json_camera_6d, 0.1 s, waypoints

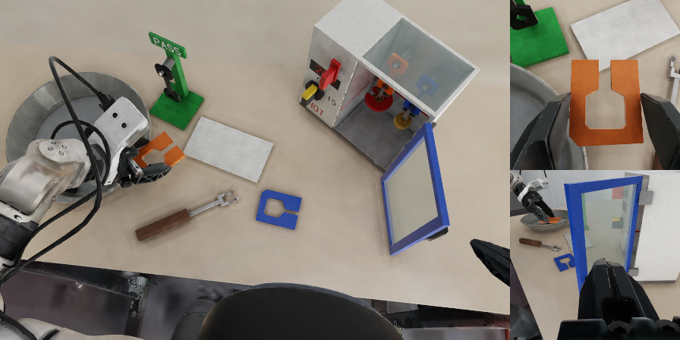R 272 93 522, -74 -59 33, 67 -69 27, 0. L -152 -22 657, 52 -11 85, 65 70 -31, 53. Camera 681, 0 -35 -94
{"right": {"position": [0.272, 0.093, 0.522], "rotation": [-0.066, -0.419, -0.906, 0.668, -0.693, 0.271], "gripper": 0.000}, "left": {"position": [-0.152, -0.022, 0.657], "rotation": [0.556, -0.709, -0.435, 0.649, 0.696, -0.306], "gripper": 0.053}}

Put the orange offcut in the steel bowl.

{"right": {"position": [0.271, 0.094, 0.522], "rotation": [-0.068, -0.418, -0.906, 0.670, -0.692, 0.268], "gripper": 0.000}, "left": {"position": [-0.250, -0.088, 0.682], "rotation": [0.283, -0.883, -0.373, 0.921, 0.359, -0.153], "gripper": 0.012}}
